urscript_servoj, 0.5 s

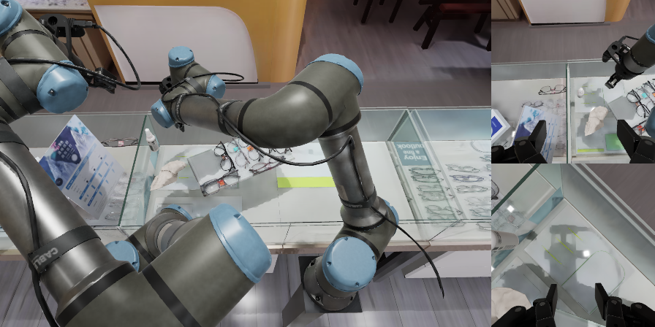R joints -41 -124 -82 -59 93 3, 558 182 90, 5 11 -99, 72 -70 -4, 51. L joints -46 -55 -109 -85 72 42, 380 343 420, 49 -1 -87, -2 -100 0, 88. Camera -196 -28 916, 57 -1 -82, -2 -100 0
servoj([-0.7124, -2.1578, -1.4326, -1.0332, 1.6214, 0.0596]) # right
rq_move(107) # right
servoj([-0.8026, -0.9593, -1.9012, -1.4893, 1.2487, 0.7270]) # left
rq_move(0) # left

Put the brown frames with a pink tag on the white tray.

servoj([-0.7140, -2.2203, -1.3296, -1.0549, 1.6322, -0.0075]) # right
